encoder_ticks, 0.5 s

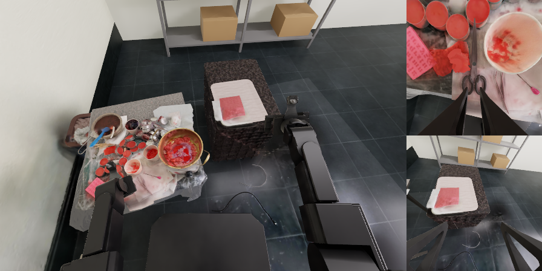R joints -5 10 0 -86 -1 1 34, 603 -280 210, 83 -9 -54, -1 -99 15, 99. L joints -11 -4 14 81 11 10 -55, 372 338 32, 25 12 -96, 45 -90 0, 22. Torso joints 80. Base. Camera 219 24 730, 50 0 -87, 0 -100 0
1990,2157,2043,1072,2037,2058,2439,99,1925,1999,2209,2966,2169,2167,1424,22,80,0,0,2048

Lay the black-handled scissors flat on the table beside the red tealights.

1990,2157,2043,1072,2037,2058,2439,99,1927,2001,2209,2957,2168,2168,1433,23,80,0,0,2048
